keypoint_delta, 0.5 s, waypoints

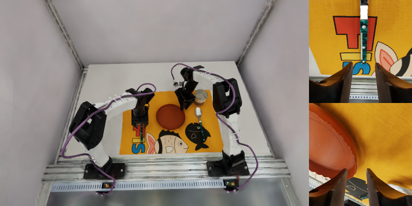R 163 872 541, -29 94 -17, 84 34 43, 31. L -86 842 405, -1 100 10, 100 1 4, 35. Camera 916, -1 83 55, 100 1 0

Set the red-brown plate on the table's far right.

R494520494504501502496499498 L500500501504500498496500498
